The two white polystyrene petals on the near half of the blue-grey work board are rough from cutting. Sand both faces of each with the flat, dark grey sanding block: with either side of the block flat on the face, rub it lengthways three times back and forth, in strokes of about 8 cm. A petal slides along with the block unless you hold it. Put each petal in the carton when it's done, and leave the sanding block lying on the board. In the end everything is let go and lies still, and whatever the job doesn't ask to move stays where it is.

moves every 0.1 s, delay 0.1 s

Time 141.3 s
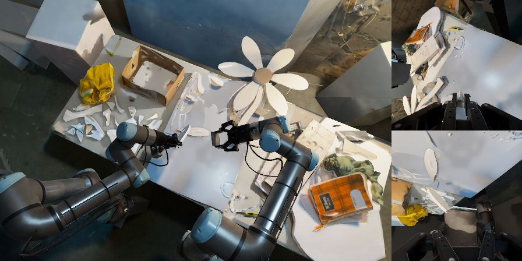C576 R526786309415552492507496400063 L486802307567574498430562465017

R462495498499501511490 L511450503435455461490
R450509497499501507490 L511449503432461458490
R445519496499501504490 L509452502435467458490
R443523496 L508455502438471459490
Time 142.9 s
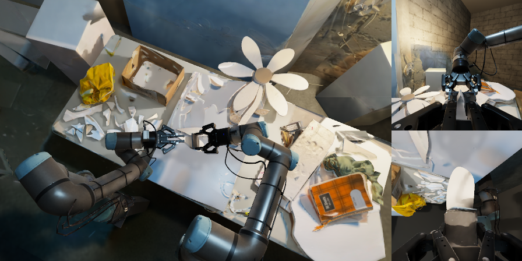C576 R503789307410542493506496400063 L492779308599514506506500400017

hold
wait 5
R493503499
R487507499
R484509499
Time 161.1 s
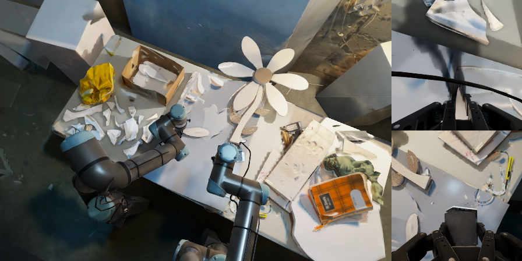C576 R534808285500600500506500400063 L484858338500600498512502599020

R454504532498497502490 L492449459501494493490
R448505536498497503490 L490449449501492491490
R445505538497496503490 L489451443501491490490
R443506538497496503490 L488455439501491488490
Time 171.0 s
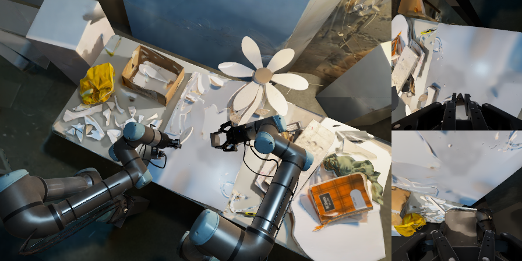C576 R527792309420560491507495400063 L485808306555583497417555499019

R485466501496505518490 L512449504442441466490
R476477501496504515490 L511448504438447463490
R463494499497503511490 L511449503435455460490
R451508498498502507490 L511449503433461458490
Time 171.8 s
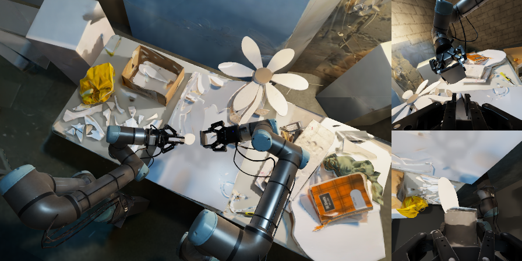C576 R511786309409542493503490401063 L491785309594535501489531405019

R476511498 L502479499470488480490
R486507499 L500488498481493487490
R493504500 L500495499490497493490
R497502500 L500498499495498497490
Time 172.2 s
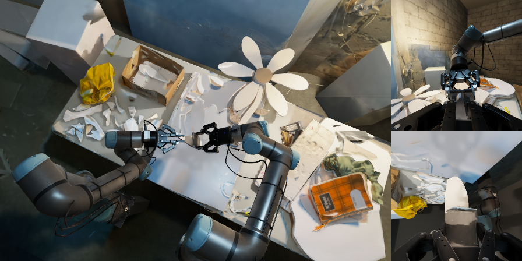C576 R504789308409542493503490401063 L492779309599516505505503400018

hold
hold
hold
hold
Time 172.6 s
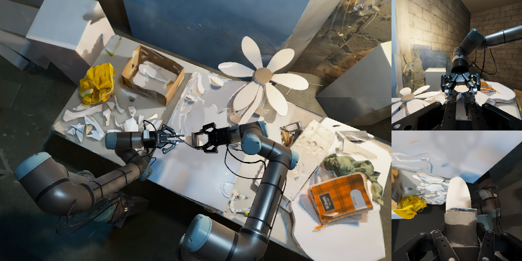C576 R503789308409542493503491401063 L492778309599514506506500400018

hold
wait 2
R494503501
R487507501
R484509501
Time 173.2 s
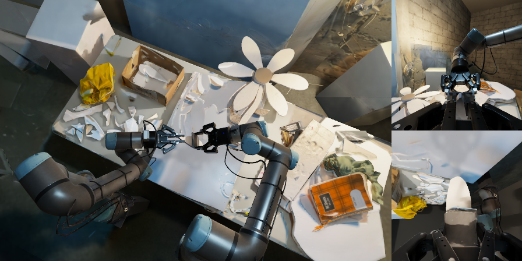C576 R503790308409542493503491400063 L492779308599515506506500400018

R483509500
R486507500
R489506500
R499517499501499501490
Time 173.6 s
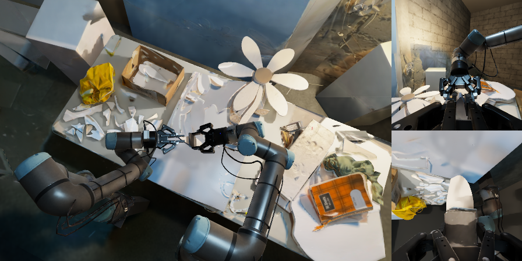C576 R500792308409542493503491400063 L492779308599515506506500400018

R507530498
R518550496500499502490
R526567495
R525566495500500503490
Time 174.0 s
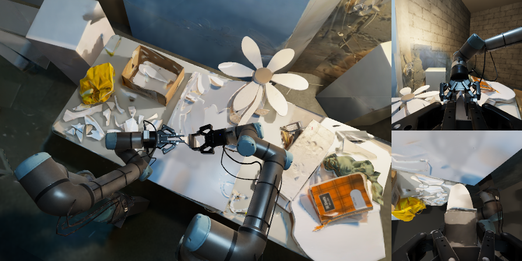C576 R501798308409541493504491400063 L492779308599515506506500400018

R522561495500500504490
R510535497500500504490
R499510499499500505490
R485478501499500506490
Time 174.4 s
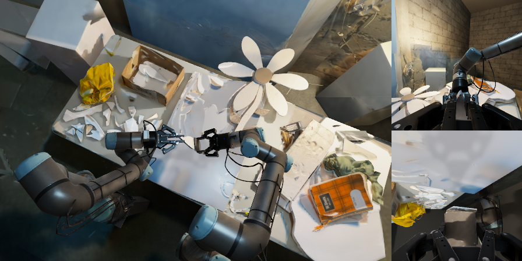C576 R506811307408539493504492400063 L492779308599515506506500400018

R474453503499500508490
R468438505500500509490
R466430505500500509490
R474445504500500507490
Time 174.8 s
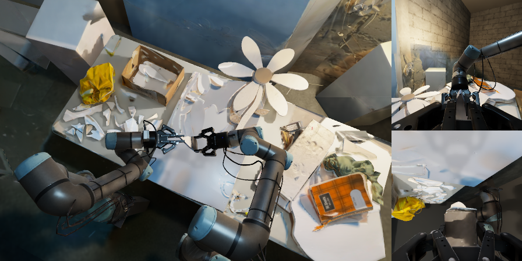C576 R501803308406533492505491401063 L492778308599515506506500400018

R482462503500500505490
R495496500500500504490
R506525498500500504490
R513552496500500504490
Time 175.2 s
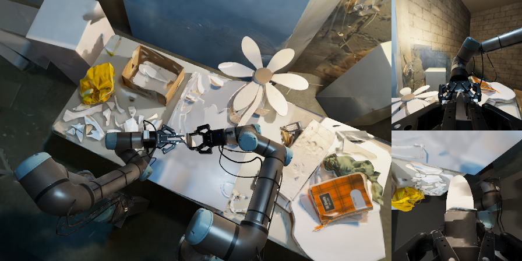C576 R496793308404528492505491401063 L492779308599515506506500400018

R518573495499500504490
R516572494499500503490
R514566495499500503490
R505537496499500504490
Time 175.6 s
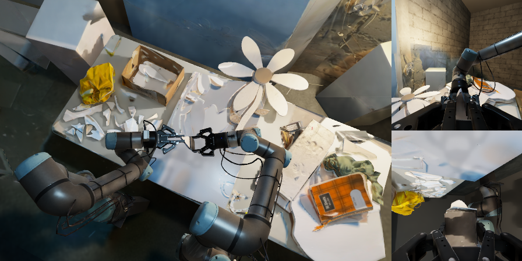C576 R500808307404525492506491401063 L492779308599515506506500400018

R497510498500500504490
R488476501500500506490
R482449503499500508490
R478433505500500509490
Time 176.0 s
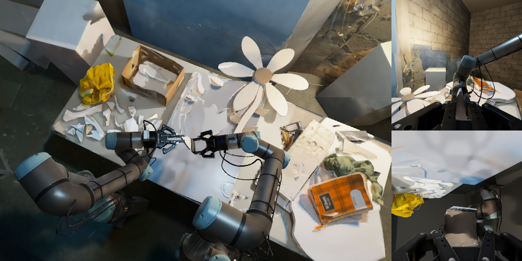C576 R500812307403522492506491401063 L492779308599515506506500400018

R477425506500500509490
R482442505500501507490
R488460503500501505490
R496496500500500504490
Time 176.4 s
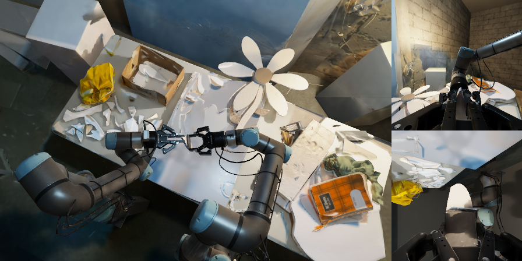C576 R495796308401515492507491401063 L492779308599515506506500400018

R502526498500500504490
R505554496500500504490
R506574494499500504490
R505573494499500503490
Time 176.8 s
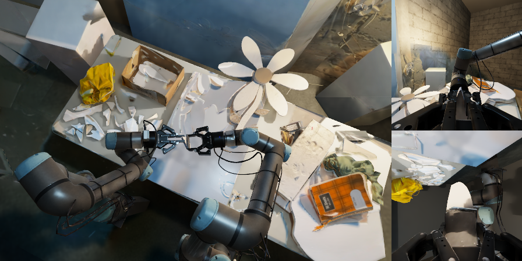C576 R495799308401512492507491401063 L492779309599515506506500400018

R504567494499500503490
R500537496499500504490
R496510498500500504490
R493474501500500506490
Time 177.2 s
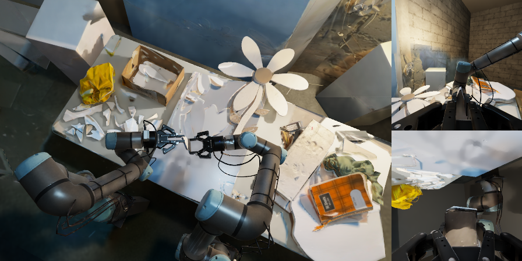C576 R496814307401509492507491401063 L492779309599515506506500400018

R490447504499500508490
R489434506499500509490
R489428506500500509490
R492446504500500507490
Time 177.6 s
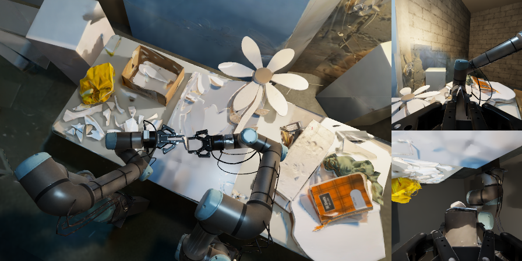C576 R494805307400503492507491401063 L492779309599515506506500400018

R494465503500500505490
R496481501500500503490
R498491501
R499496500
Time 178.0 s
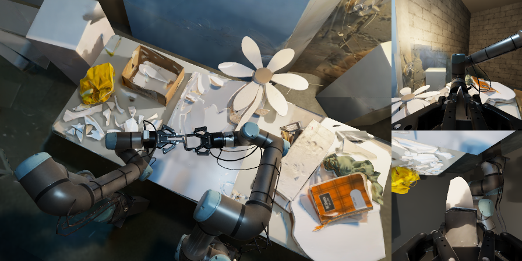C576 R493795308400498492508491401063 L492779308599515506506500400018

hold
hold
hold
R499516499
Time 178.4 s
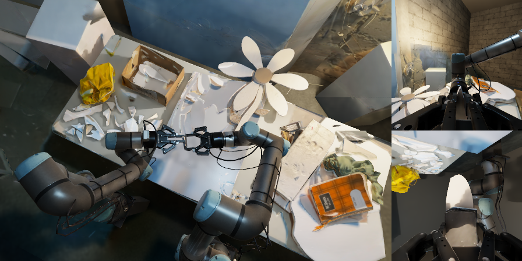C576 R492794308400498492508491401063 L492779308599515506506500400018

R500531498500500501490
R498551496500500502490
R496565494
R495565494500500503490
R494561494500500503490
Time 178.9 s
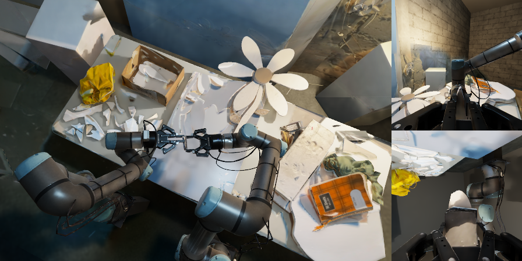C576 R492804307400496492508492401063 L492779308599515506506500400018

R502545496
R510530498
R526521498500500497490 L498501504501501502490
R539516498500500493490 L497502508501502504490
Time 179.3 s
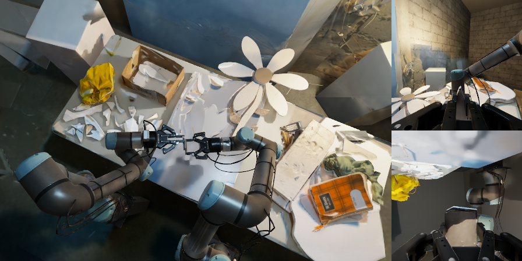C576 R492816306400495492508492401063 L492779309599515506506500400018

R548517497500500483490 L494503518502503509490
R554518495500500475490 L491504527503505514490
R554521492501500467490 L487506538505506520490
R552523491501501461490 L484507546506508525490
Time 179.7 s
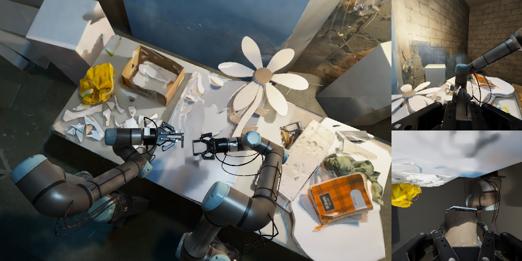C576 R502820306401506492508491401063 L491780312598522504504501400018

R551525489502501456490 L480509555507509529490
R550526489502502454490 L476510561507510531490
R549526489502502453490 L472513571507511534490
R550526490502502452490 L468515579507512536490
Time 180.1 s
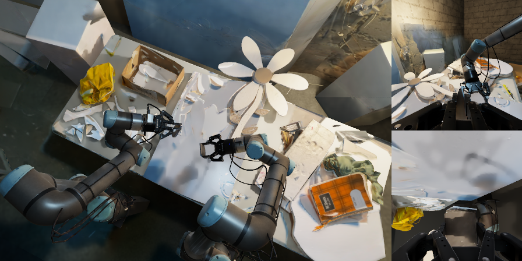C576 R514826303408539491505491401063 L487783325590544500496507400018

R550525490502502452490 L464518589508513539490
R550525490502502452490 L461521597508514541490
R550524489502502452490 L459523602508514543490
R550524489502502452490 L458523604508515543490
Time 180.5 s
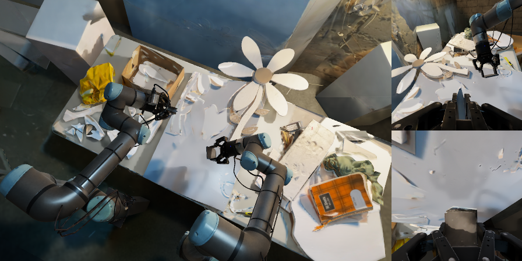C576 R526832300431572493501491400063 L479787347572570496484510402017

R550523489503502453490 L458526605508514542490
R550523489503502453490 L458528605508514541490
R547524490503501455490 L459534604508512538490
R545526490502501458490 L460539603507511535490
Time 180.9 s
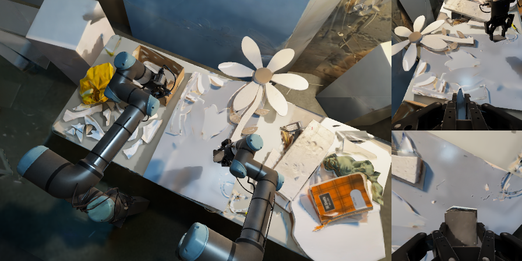C576 R537839297464593495497493400063 L470794372542591495470508405017

R536533492502501466490 L462545601506510532490
R529538494502501473490 L463550598506509529490
R519542496501501483490 L468560587505508524490
R511546497501501490490 L472569576504507520490
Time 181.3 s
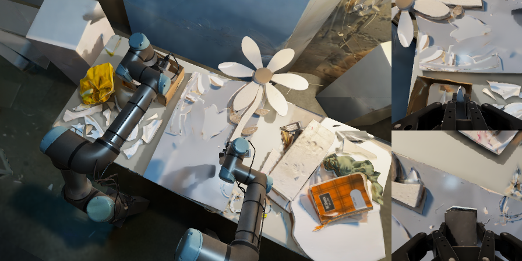C576 R547846295493600497495496400063 L460804396515599497460504409017

R506541498500501495490 L479582556503505514490
R503536499 L486592539502503510490
R501527499 L491594524501502506490
R501519499 L495594513501501503490
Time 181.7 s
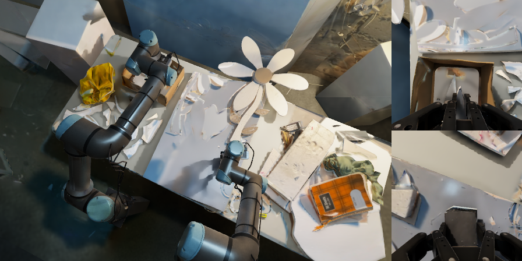C576 R549856295499600497495497400063 L455822411502600500455501411017

R500512499 L497582505
R500507499 L498570502
R500504499 L498551500
R500502500 L499537500
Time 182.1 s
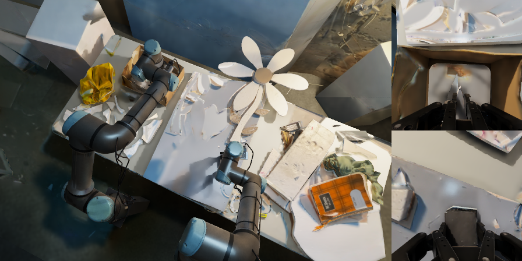C576 R549859295499600497494497400063 L454842414500600500455500411017

R501502500500500499519 L499524500500500501524
R501501500500500499519 L499514500500500501524
R500501500500500499519 L499509500500500501524
R500500500500500500519 L499505500500500500524
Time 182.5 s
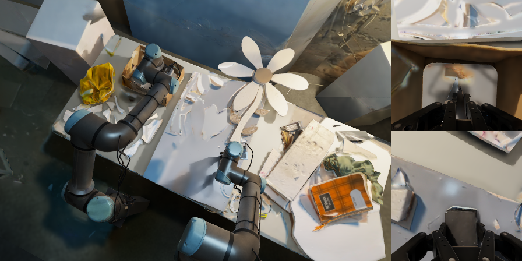C576 R549860295500600497494497400065 L454849414500600501455500411021

R500500500500500500514 L500503500500500500516
L500502500
hold
hold
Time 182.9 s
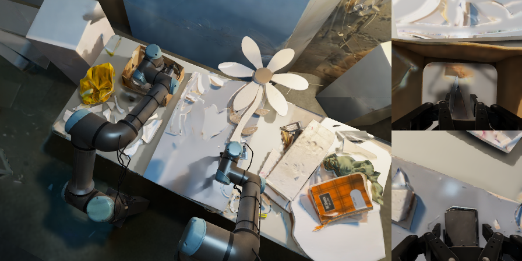C576 R549860295500600497494497400082 L454849414499600501455500411041

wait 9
R500492500 L500492500
R500485500 L500485500
R503467499 L500464500
R505452498 L501443501
R510437496 L501420501
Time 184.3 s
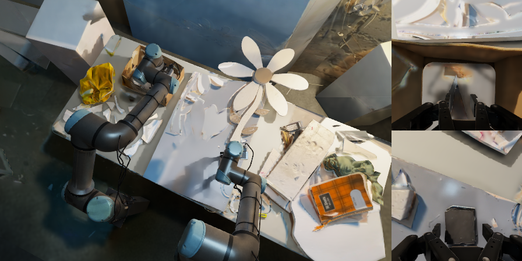C576 R549856295500600497494497400082 L454847413499600500455500411041

R513427494 L501403501
R517421492 L502398492
R519419490 L504397484
R519423490500500500505 L509409463500500500524
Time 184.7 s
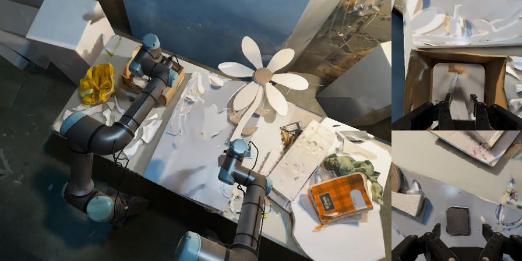C576 R552840294500600497494497400082 L454827413499600500455500411041

R519428490500500500505 L513421445500500500524
R515442492500500500505 L516438432500500500540
R512455493500500500505 L517452424500500500540
R508470495 L515466433500500500532
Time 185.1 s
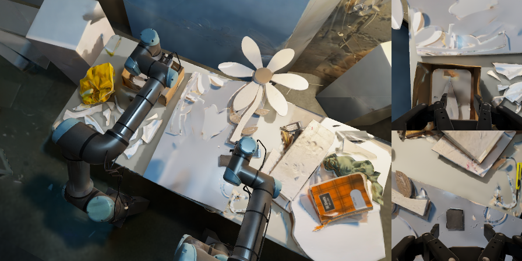C576 R556823292500600497494497400087 L457807402499600500455499411060

R505482497 L512476444500500500522
R503490498 L508485462500500500509
R501495499 L505491477500500500506
R501497500 L502494487
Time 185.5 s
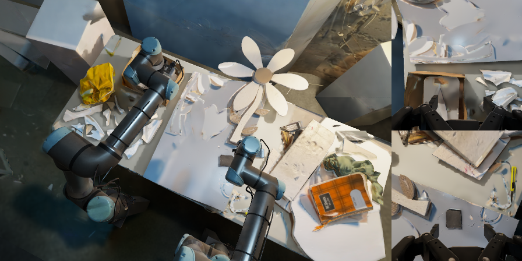C576 R558818291500600497494497400087 L460801388499600500455499411086

L501496494
L501497497
L501498498
L500498499
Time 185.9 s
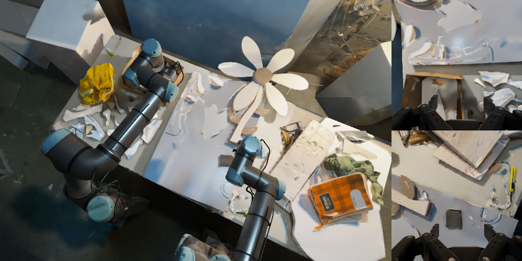C576 R558817291500600497494497400087 L460800386499600500455499411087

hold
hold
hold
hold
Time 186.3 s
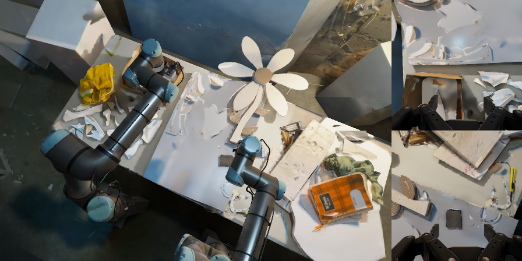C576 R558817291500600497494497400087 L460800386499600500455499411087

hold
hold
hold
hold
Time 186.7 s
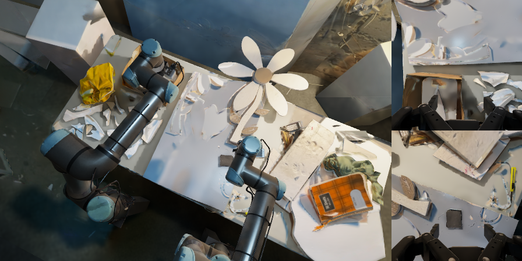C576 R558817291500600497494497400087 L460800386499600500455499411087

hold
hold
hold
hold
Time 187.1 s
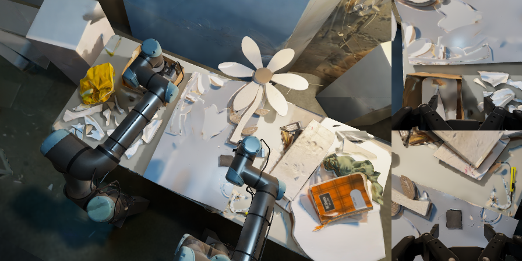C576 R558817291500600497494497400087 L460800386499600500455499411087

hold
hold
hold
hold
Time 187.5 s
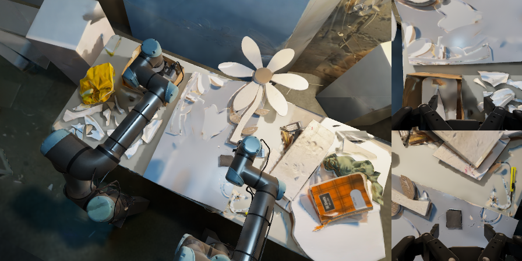C576 R558817291500600497494497400087 L460800386499600500455499411087

done
